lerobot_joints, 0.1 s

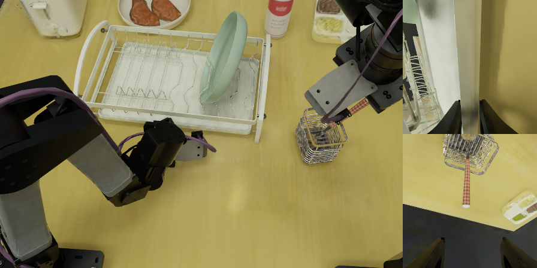R joints 30 83 90 -85 20 -95, 266 -222 267, 34 -20 -92, 80 57 17, 47. L joints -46 110 24 49 -38 67, 319 124 25, 88 -4 -48, -48 5 -88, 14. Camera -78 -4 708, 48 6 -87, 7 -100 -4
{"right_j1.pos": 30.2, "right_j2.pos": 83.5, "right_j3.pos": 90.3, "right_j4.pos": -84.7, "right_j5.pos": 20.3, "right_j6.pos": -95.3, "right_grip.pos": 53, "left_j1.pos": -46.1, "left_j2.pos": 110.3, "left_j3.pos": 24.5, "left_j4.pos": 48.9, "left_j5.pos": -37.6, "left_j6.pos": 67.1, "left_grip.pos": 16}

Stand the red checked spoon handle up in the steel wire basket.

{"right_j1.pos": 30.2, "right_j2.pos": 83.5, "right_j3.pos": 90.3, "right_j4.pos": -84.7, "right_j5.pos": 20.3, "right_j6.pos": -95.3, "right_grip.pos": 53, "left_j1.pos": -45.4, "left_j2.pos": 110.4, "left_j3.pos": 25.6, "left_j4.pos": 48.5, "left_j5.pos": -36.4, "left_j6.pos": 67.7, "left_grip.pos": 10}
